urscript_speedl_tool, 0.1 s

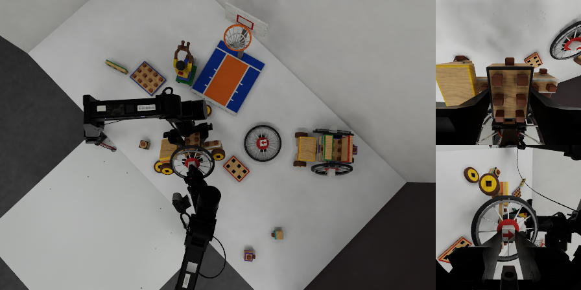R -83 993 24, -28 59 76, -21 -81 55, 24. L -86 1058 116, 21 85 -48, 98 -16 14, 63. Camera 1233, 0 99 11, 100 0 0

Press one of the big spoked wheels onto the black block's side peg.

speedl(in_tool([-0.001, -0.005, 0.006, 0.00, 0.00, 0.00]), a=5) # right
rq_move(255) # right
speedl(in_tool([0.000, 0.000, 0.000, 0.00, 0.00, 0.00]), a=5) # left
rq_move(191) # left
